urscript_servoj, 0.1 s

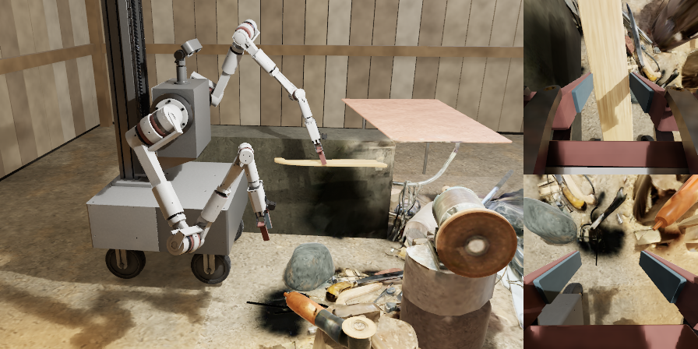R joints 123 -66 -85 -117 31 135 11, 392 -402 365, 24 2 -97, 0 -100 -2, 78. L joints -62 114 88 -108 -51 -26 -156, 590 140 464, 37 -10 -92, 1 -99 12, 50. Camera 525 -1838 1114, -10 93 -34, 99 11 0
servoj([2.1459, -1.1552, -1.4899, -2.0480, 0.5495, 2.3595, 0.1945]) # right
rq_move(0) # right
servoj([-1.0783, 1.9913, 1.5427, -1.8849, -0.8832, -0.4460, -2.7181]) # left
rq_move(91) # left

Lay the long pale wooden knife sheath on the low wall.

servoj([2.1362, -1.1593, -1.5046, -2.0426, 0.5220, 2.3330, 0.2179]) # right
servoj([-1.2017, 1.9897, 1.5893, -1.8789, -0.8157, -0.5873, -2.7533]) # left
rq_move(222) # left
